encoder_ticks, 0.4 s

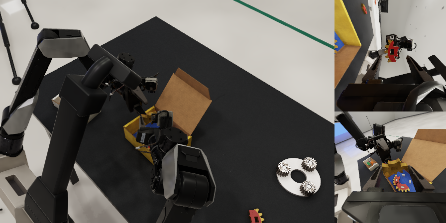R joints 44 87 -23 -70 10 -8, 297 -33 194, 52 84 -15, 81 -54 -25, 69. L joints -30 101 -50 -52 -71 -68, 310 14 194, -13 -99 8, 8 7 99, 64. Camera -106 -516 964, 45 47 -76, 72 -69 0
2549,3035,1786,1251,2163,1960,69,1711,3195,1477,1452,1243,1279,64

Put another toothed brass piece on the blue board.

2547,3034,1783,1245,2167,1961,42,1712,3195,1479,1451,1242,1278,64
